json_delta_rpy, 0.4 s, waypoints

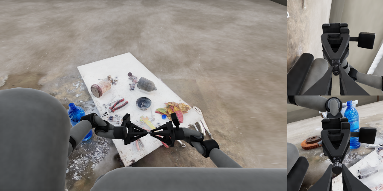R 398 12 188, 1 100 0, 98 -1 -21, 14. L 399 51 188, 0 -100 0, 17 0 99, 11. Base. Camera 64 58 767, 71 0 -71, 1 -100 1

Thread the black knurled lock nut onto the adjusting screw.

{"right": {"position": {"x": 0.5, "y": -0.5, "z": 0.0}, "rotation": {"roll": 0.0, "pitch": 0.0, "yaw": -0.1}, "grip": 0.00}, "left": {"position": {"x": 1.0, "y": -1.9, "z": -0.5}, "rotation": {"roll": 0.2, "pitch": 0.0, "yaw": 0.1}, "grip": 0.00}, "base": {"forward": 0.0, "left": 0.1, "turn_left": 0.0}}
